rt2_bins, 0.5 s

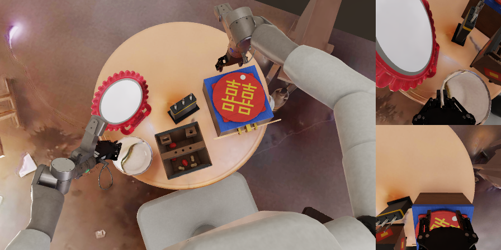R 512 -259 151, 3 0 -100, -7 -100 0, 60. L 407 173 79, 28 -57 -78, -78 -60 16, 6. Camera 141 28 1176, 22 -8 -97, -35 -94 0

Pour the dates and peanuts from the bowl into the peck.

0 128 128 128 128 128 128 37 128 128 120 128 128 128 255
